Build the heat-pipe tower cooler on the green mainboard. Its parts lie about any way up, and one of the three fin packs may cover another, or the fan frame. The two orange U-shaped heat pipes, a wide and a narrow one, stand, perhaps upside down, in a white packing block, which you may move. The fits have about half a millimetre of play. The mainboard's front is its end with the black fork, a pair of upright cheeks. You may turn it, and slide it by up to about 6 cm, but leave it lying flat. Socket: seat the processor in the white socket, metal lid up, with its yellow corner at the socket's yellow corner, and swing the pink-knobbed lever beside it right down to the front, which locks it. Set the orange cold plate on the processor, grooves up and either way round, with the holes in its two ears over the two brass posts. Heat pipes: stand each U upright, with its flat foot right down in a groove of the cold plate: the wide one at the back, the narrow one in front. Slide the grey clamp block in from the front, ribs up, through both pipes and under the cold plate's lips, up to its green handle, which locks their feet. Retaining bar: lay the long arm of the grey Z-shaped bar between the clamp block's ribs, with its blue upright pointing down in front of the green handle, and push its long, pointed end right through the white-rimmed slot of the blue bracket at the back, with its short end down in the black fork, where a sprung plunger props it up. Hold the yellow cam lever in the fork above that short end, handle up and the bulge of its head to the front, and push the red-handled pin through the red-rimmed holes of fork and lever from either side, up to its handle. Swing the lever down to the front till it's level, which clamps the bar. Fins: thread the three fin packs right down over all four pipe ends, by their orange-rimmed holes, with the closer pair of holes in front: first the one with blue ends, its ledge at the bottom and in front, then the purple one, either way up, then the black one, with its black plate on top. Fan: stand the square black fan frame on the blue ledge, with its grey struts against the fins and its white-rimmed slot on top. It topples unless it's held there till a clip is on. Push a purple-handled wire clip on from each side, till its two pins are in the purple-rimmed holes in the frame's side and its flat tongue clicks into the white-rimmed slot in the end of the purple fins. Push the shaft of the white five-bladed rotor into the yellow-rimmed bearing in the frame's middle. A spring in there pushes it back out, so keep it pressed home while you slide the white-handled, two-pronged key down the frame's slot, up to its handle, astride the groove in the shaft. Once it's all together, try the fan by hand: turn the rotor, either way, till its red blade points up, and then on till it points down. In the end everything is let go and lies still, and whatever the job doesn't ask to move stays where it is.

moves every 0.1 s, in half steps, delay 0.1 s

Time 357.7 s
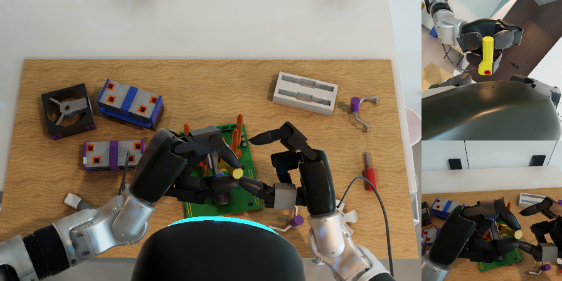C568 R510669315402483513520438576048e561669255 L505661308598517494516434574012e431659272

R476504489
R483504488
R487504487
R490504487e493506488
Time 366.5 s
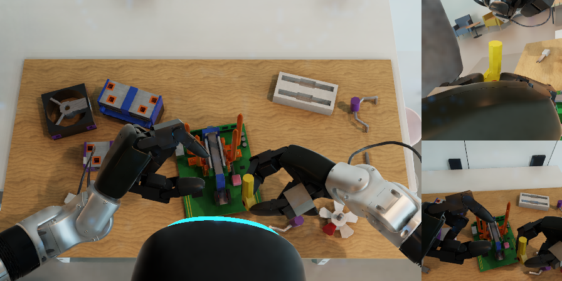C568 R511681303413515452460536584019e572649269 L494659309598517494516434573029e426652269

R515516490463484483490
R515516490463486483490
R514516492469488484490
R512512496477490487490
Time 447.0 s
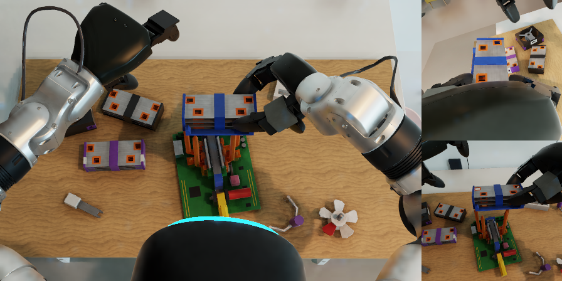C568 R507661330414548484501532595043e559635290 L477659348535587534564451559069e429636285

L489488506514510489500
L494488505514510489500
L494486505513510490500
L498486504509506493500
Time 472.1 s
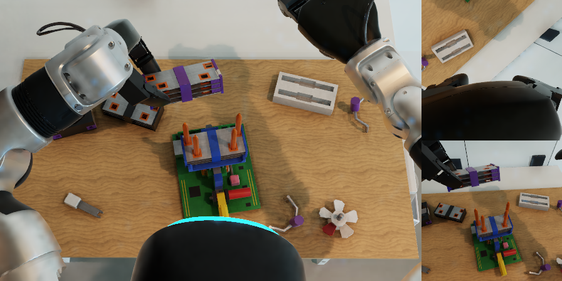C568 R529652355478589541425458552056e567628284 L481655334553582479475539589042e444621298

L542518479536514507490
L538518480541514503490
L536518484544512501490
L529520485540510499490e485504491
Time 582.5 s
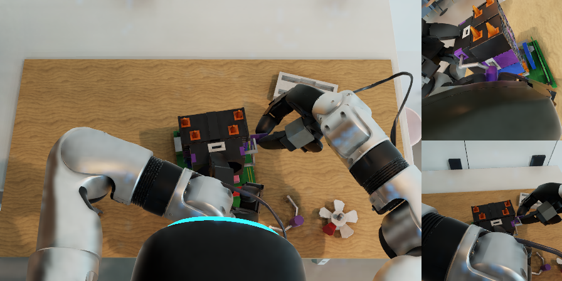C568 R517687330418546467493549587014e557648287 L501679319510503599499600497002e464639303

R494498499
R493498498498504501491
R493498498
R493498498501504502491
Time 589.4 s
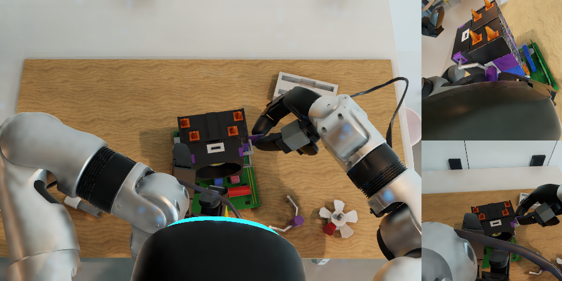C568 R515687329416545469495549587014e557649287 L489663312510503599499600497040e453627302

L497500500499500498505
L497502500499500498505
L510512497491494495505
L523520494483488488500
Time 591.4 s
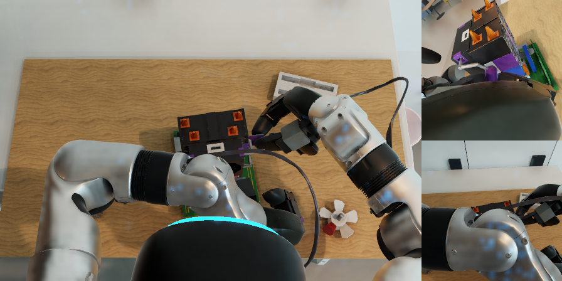C568 R515687329416545469495549587014e557649287 L511683305487562578547572450041e463645301

L537522496477484480500
L537522496477484480500e512532486
L539522494475482479500e512532486
L537522496475484479500
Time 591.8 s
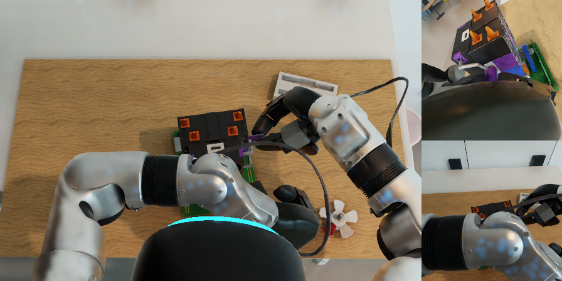C568 R515687329416545469495549587014e557649287 L517688304487573567558561445041e465649299

L537520496477484480500
L538522493477484480500
L538522493477484480500
L536522494475484479500
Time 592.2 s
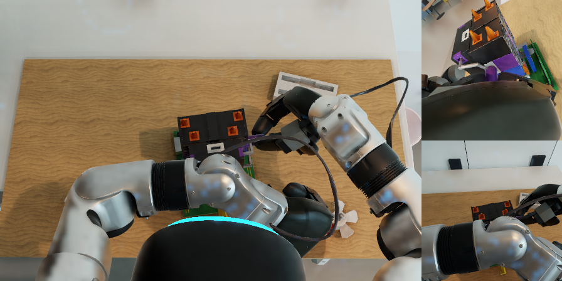C568 R515687329416545469495549587014e557649287 L522692303489583555569546444041e467653297

L535518495477484480500
L532516495479486483500
L527512496483490485500
L519506498490494490500
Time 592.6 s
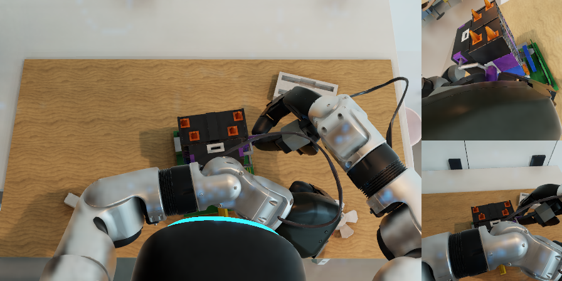C568 R515687329416545469495549587014e557649287 L528697302493591541578531445041e469657295

L516502498493494491500
L518502493493496491500
L519502492491496489500
L518502493490496490500
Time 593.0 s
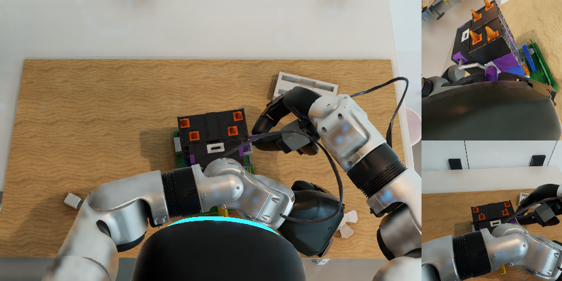C568 R515687329416545469495549587014e557649287 L529699302495593537581526447041e470658294

L518504493490494490500
L518504493491494492500
L515500496495498494500
L510496497
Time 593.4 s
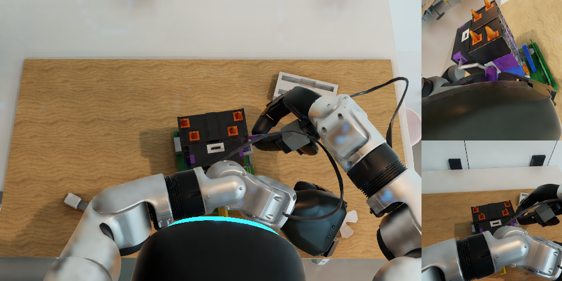C568 R515687329416545469495549587014e557649287 L531700301496594533583521448041e471659293

L507494497
L507492497
L507492497
L509492495
L506494495
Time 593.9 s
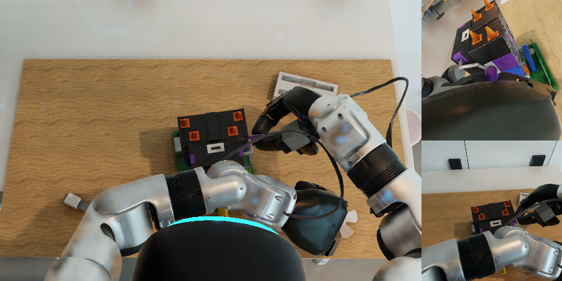C568 R515687329416545469495549587014e557649287 L531700301497595532583521448041e471659293

L505494496
L503496498
hold
hold
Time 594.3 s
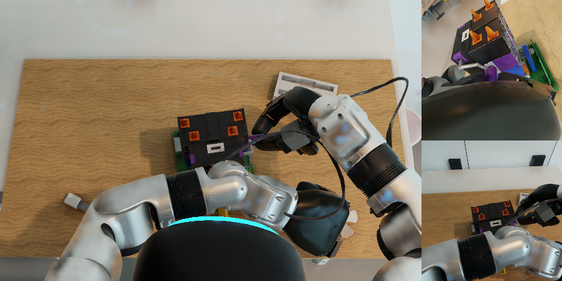C568 R515687329416545469495549587014e557649287 L532699301498595532583519448041e471659293

hold
L501506502
L500510503
L498510504
L497514505
L497516505
L497516505
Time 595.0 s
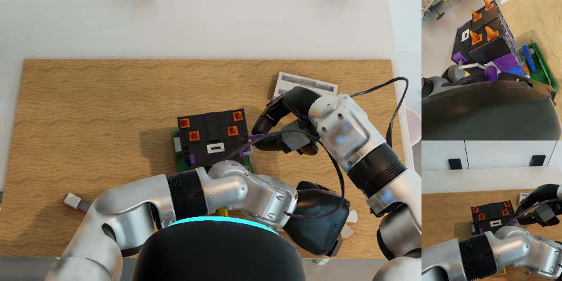C568 R515687329416545469495549587014e557649287 L532701301499595532583519448041e471659293

L498516504
L498516504
L497514502
L497510502501500502460
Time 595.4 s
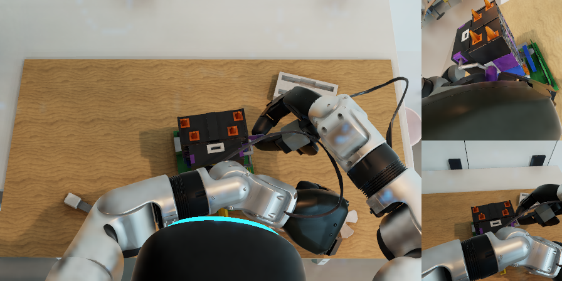C568 R515687329416545469495549587014e557649287 L532703302499595532583519448041e472659293

L497508500498500501460
L497506500498500501470
L497506500500500503487
L496506498500500503491
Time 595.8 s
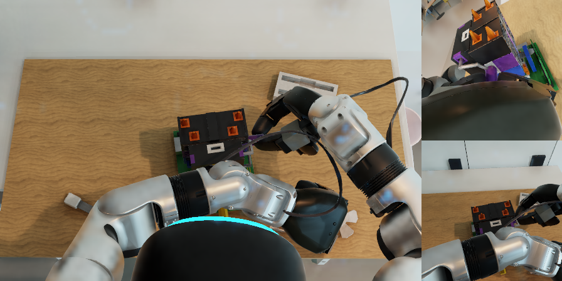C568 R515687329416545469495549587014e557649287 L532703302499595532583518448013e472659293

L496504498501500502492
L496504498501500502492
L497504500
L496504501
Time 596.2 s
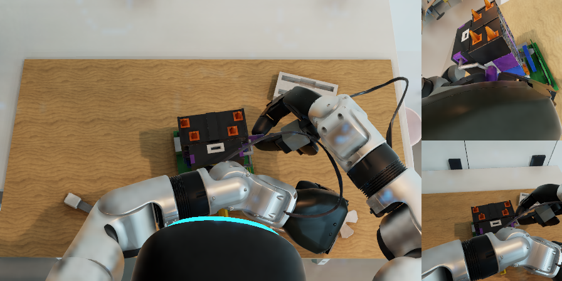C568 R515687329416545469495549587014e557649287 L533703302499595532583519448013e472659293

L497504500
L497504500
L497504500
L497504500
L497504500
L497504500
L497490500
L497476500
L484442500491492495492
L478410505486484486492
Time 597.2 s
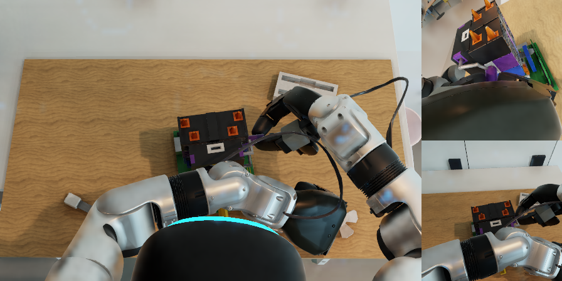C568 R515687329416545469495549587014e557649287 L531700302497595531583520449013e469659293

L470408504480476478492
L469420499474474474492
L464432503473470473492
L463436509475468472492
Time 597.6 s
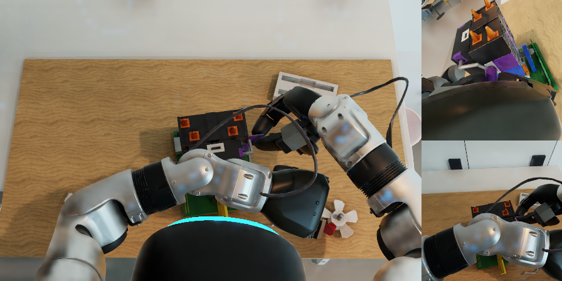C568 R515687329416545469495549587014e557649287 L523688303503598518592504462013e460659292

L462438507475468472492
L459442510476468473492
L458448511476468473492
L454452513476468473492
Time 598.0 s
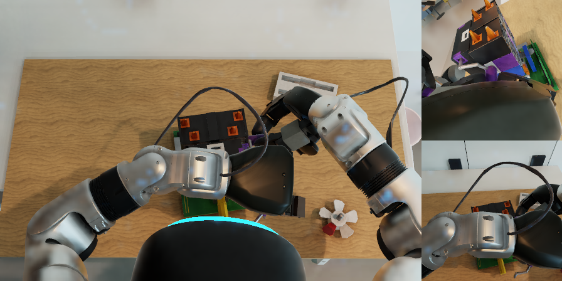C568 R515687329416545469495549587014e557649287 L515681304515599503597486481013e450661288

L451460516476468473492
L448464518479468473492
L447470520479468473492
L445474521479468473492
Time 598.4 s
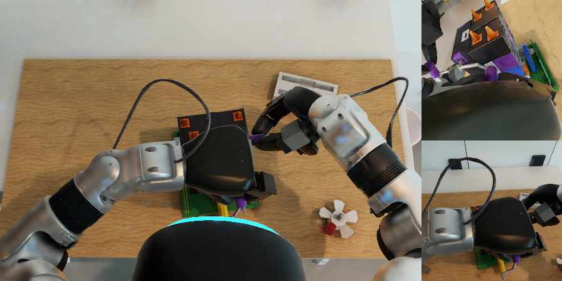C568 R515687329416545469495549587014e557649287 L507677306526596493596474502013e442662282

L443480522476468473492
L442484523478468472492
L440486525477468475492
L439486526478468476492
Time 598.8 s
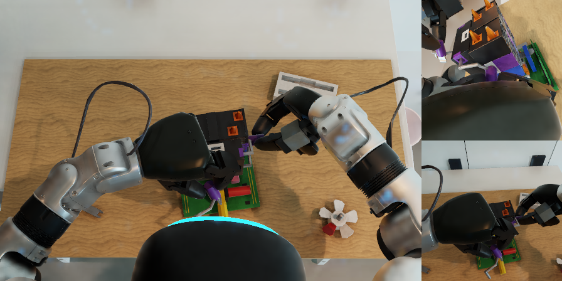C568 R515687329416545469495549587014e557649287 L496676309542590485589463525013e435661274

L442486526478468476492
L442488526477468475492
L442488526477466475492
L442488526478466476492
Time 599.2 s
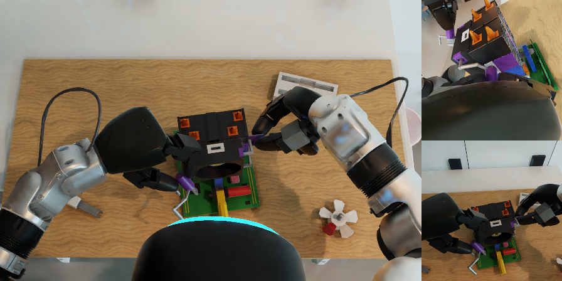C568 R515687329416545469495549587014e557649287 L485676313558579481575457551013e430660268

L444486527478466476492
L446486525478466476492
L446490525478466476492
L449492526477466477492
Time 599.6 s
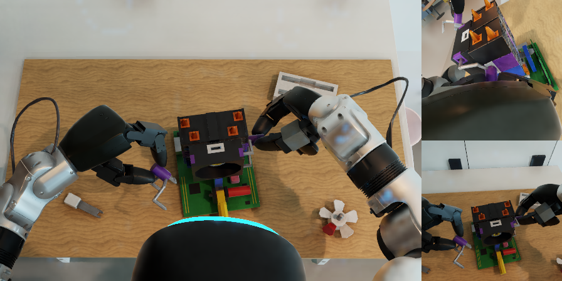C568 R515687329416545469495549587014e557649287 L476676316572567482557458570013e428659263

L453494525477466477492
L457498524475466479492
L465502520475466479492
L471506518475466479492
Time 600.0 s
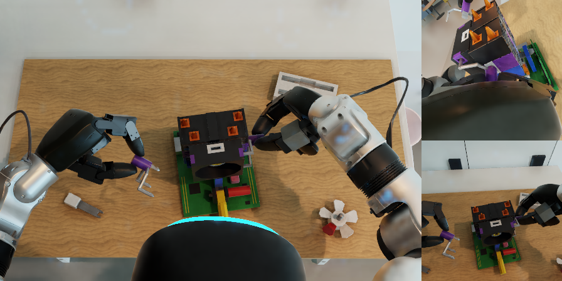C568 R515687329416545469495549587014e557649287 L469677319583555487537464586013e428659260

L480510516477464477492
L485510517478466479492
L494514515478466479492
L497518512477466480492
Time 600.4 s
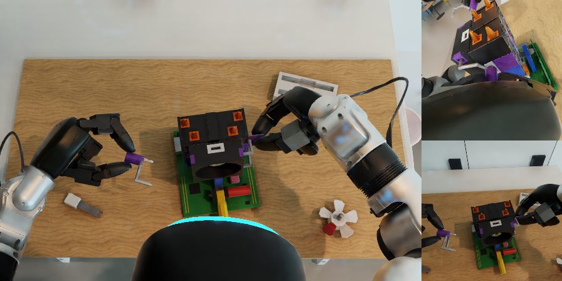C568 R515687329416545469495549587014e557649287 L467681321591542498514475596013e430662257

L503522510475468479492
L506524511475468479492
L512522508477470480492
L512520506480476485492
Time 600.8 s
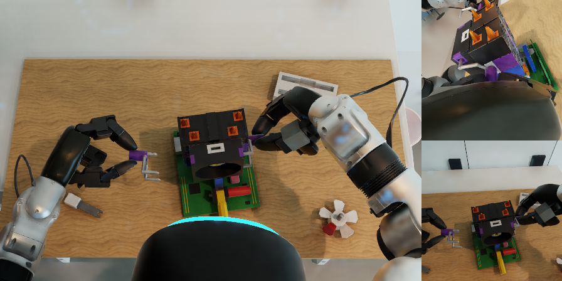C568 R515687329416545469495549587014e557649287 L468685323595530511492489599013e432665255

L511516504484480490492
L507510502489488493492
L507506499495494497492
L510502500
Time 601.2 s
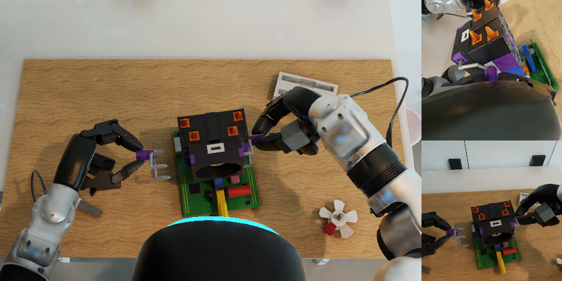C568 R515687329416545469495549587014e557649287 L470687324595525517483497598013e434667254

L513500500
L514498502
L515498503498500501492
L511498501
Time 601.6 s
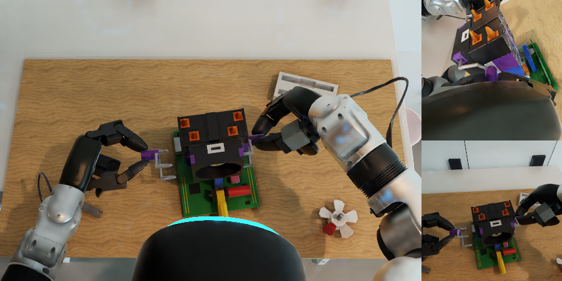C568 R515687329416545469495549587014e557649287 L472688324595524518482499598013e435667254

L504498499
hold
hold
hold
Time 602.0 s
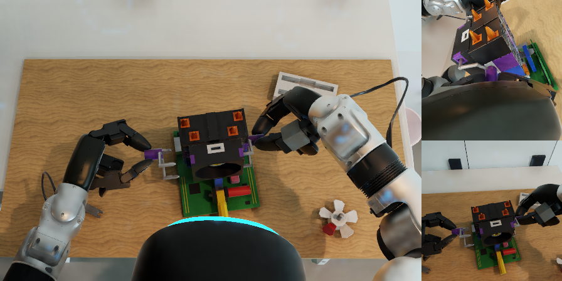C568 R515687329416545469495549587014e557649287 L473688324595524518482499598013e436668254

L504496499
L508498501
L511498501
L512498503
L512496503
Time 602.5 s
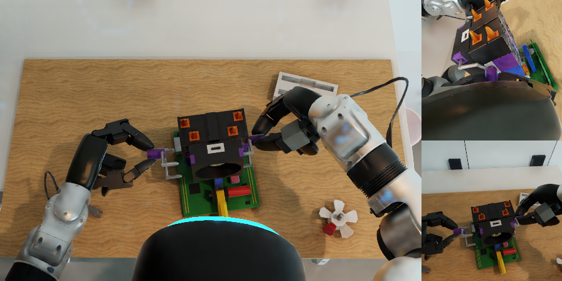C568 R515687329416545469495549587014e557649287 L474688324595525518482499598013e436668255

L512498503501502502492
L508498501
L506498501
hold
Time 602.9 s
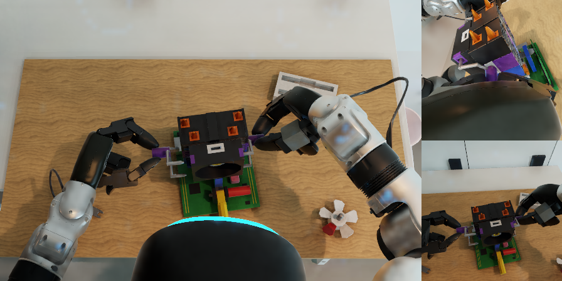C568 R515687329416545469495549587014e557649287 L476687324595525517482499598013e436668255

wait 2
L503498500
L506500501
L507500502
L508500501
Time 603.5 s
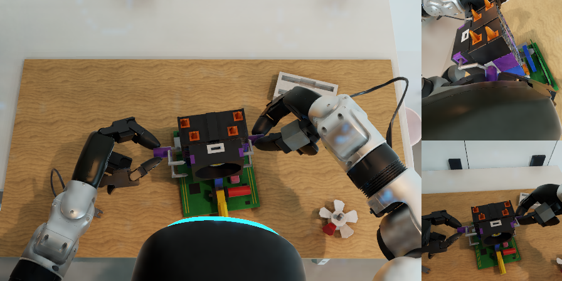C568 R515687329416545469495549587014e557649287 L476687325595525517483499598013e437668255

L508500501
L508500501
L508500501
L508498501
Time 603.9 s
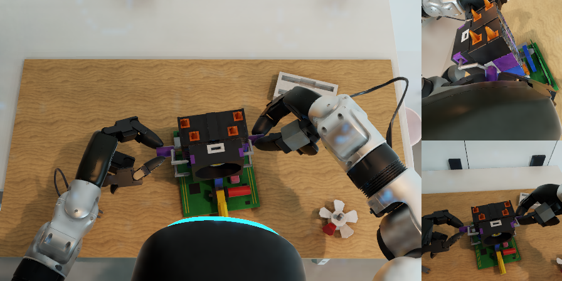C568 R515687329416545469495549587014e557649287 L478687325595526518482499598013e437669256

L507498499
L506498501
L504498499
L503498500
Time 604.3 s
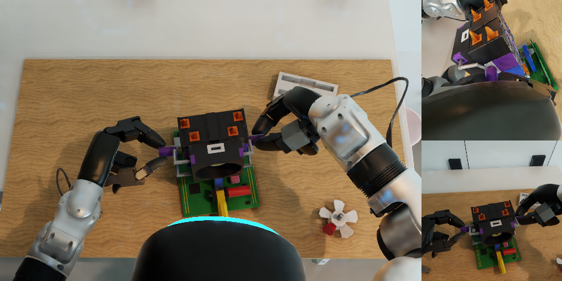C568 R515687329416545469495549587014e557649287 L478687325595526517482499598013e437669256

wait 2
L504498499
L507498499
L508498501
L508498501
L508498501
L508498501
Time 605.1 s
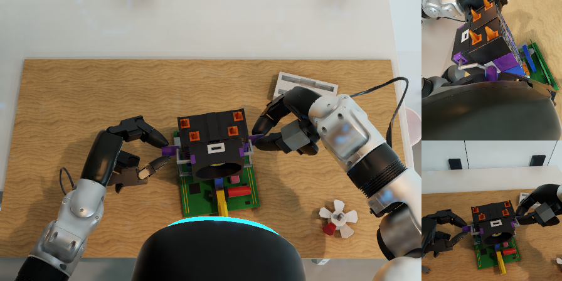C568 R515687329416545469495549587014e557649287 L479687325595526517482499598013e438669257

L510498503
L510498500
L507500499
L507498499
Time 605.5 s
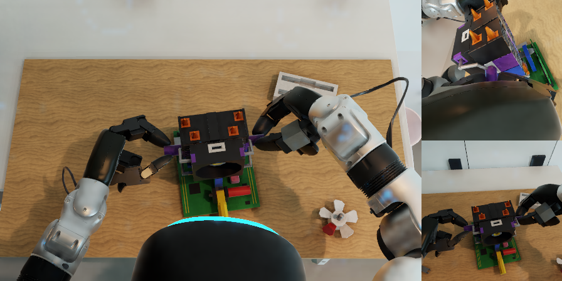C568 R515687329416545469495549587014e557649287 L480687325595526518482499598013e438669257

L507498499
L506500498
L506500498
L504498499
L506498498
L506498498
R493500498500502500491 L510500500500500500492
R489500496500506500491 L513500500500496500492
R488498497500508500491 L514500499
